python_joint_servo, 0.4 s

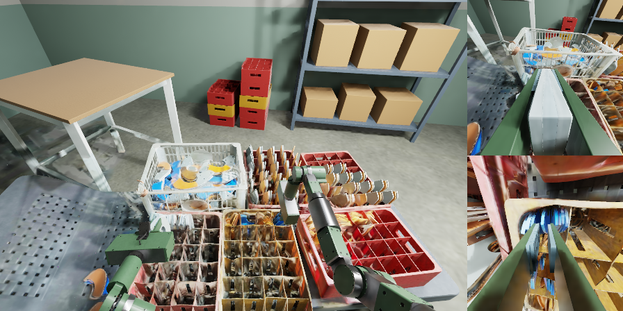R joints 141 -104 -73 -41 -21 82 87, 709 -203 127, 14 1 -99, -99 -4 -14, 11. L joints -68 -100 126 -126 51 50 -32, 556 246 303, 92 0 -39, 2 -100 5, 12. Torso joints 570. Base. Camera 135 -1 908, 79 0 -62, 0 -100 -1
right.servo_j([2.468, -1.807, -1.277, -0.711, -0.362, 1.436, 1.522])
right.gripper.move(0.011)
left.servo_j([-1.179, -1.752, 2.203, -2.194, 0.895, 0.867, -0.561])
left.gripper.move(0.012)
torso.move(0.570)
base.move(0.000, 0.000, 0.000)

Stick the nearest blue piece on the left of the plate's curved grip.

right.servo_j([2.460, -1.806, -1.282, -0.713, -0.363, 1.416, 1.522])
right.gripper.move(0.009)
left.gripper.move(0.000)
